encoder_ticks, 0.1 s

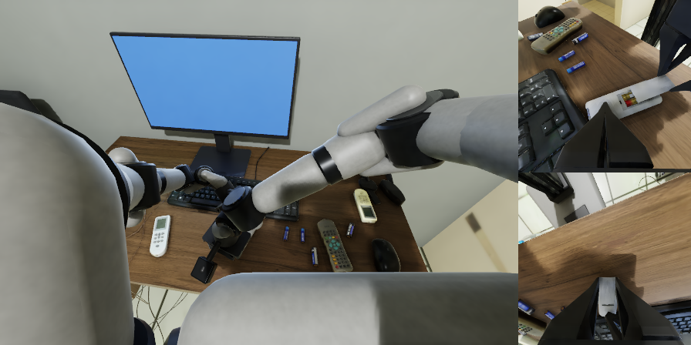R joints -69 -4 -105 -93 -6 31 -52, 304 143 40, -1 1 -100, 45 89 0, 25. L joints -46 21 -72 -34 23 -60 -85, 403 101 32, -55 -56 -61, -69 73 -5, 0. Torso joints 608. Base. Camera 63 61 597, 70 1 -72, 0 -100 -1
1266,1998,859,995,1981,2402,1453,25,1526,2292,1228,1662,2307,1365,1083,0,608,0,0,2048

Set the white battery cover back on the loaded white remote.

1268,1994,861,1001,1987,2397,1440,19,1533,2296,1219,1663,2302,1368,1086,0,608,0,0,2048
